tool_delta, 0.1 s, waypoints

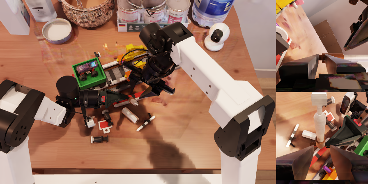R 14 621 303, -42 88 -22, -86 -32 39, 29. L -24 678 318, 99 6 8, 9 -88 -47, 12. Camera 784, 3 90 44, 100 -3 0

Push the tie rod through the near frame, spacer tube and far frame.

R499498498502500501499 L500500500500500499488
